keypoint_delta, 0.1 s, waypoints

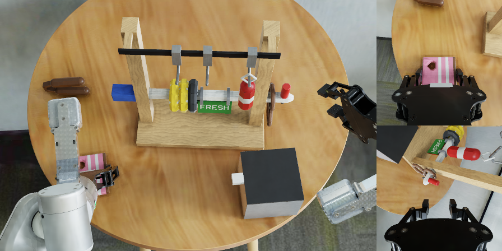R 192 686 378, -46 57 68, -46 -81 37, 32. L -189 859 342, -9 82 56, 99 0 15, 60. Camera 877, -2 89 45, 100 2 0

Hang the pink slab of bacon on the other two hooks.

R500501500501499500501499500 L506470492509492501530485532
